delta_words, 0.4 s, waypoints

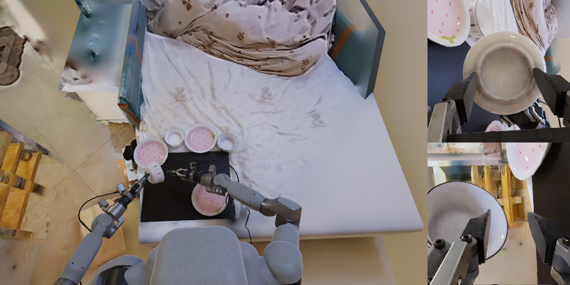R -217 1242 402, -93 27 23, 26 96 -8, 40. L -323 1184 359, 50 31 81, 34 -93 15, 58. Camera 1367, 1 90 43, 100 -1 0

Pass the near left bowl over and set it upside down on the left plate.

R left 9 down 35 away 52 tipaway 1 cw 12 tipright 22 close 4 L left 11 down 17 away 74 tipnear 11 cw 7 tipleft 23 close 41
